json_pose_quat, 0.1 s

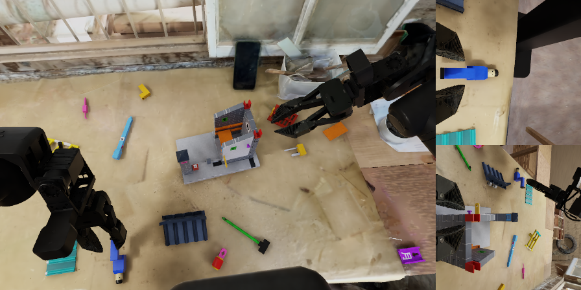R 436 -148 190, -15 86 -49, 99 17 1, 24. L 193 276 80, -50 -4 -87, -8 100 0, 36. Camera 164 16 718, 40 -3 -91, -7 -100 0
{"right": {"position": [0.436, -0.148, 0.190], "rotation": [0.386, -0.555, -0.660, -0.328], "gripper": 0.024}, "left": {"position": [0.193, 0.276, 0.080], "rotation": [0.258, 0.037, -0.965, 0.010], "gripper": 0.036}}

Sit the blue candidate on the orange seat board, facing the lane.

{"right": {"rotation": [0.386, -0.554, -0.660, -0.329]}, "left": {"position": [0.191, 0.277, 0.079], "rotation": [0.260, 0.036, -0.965, 0.010], "gripper": 0.034}}
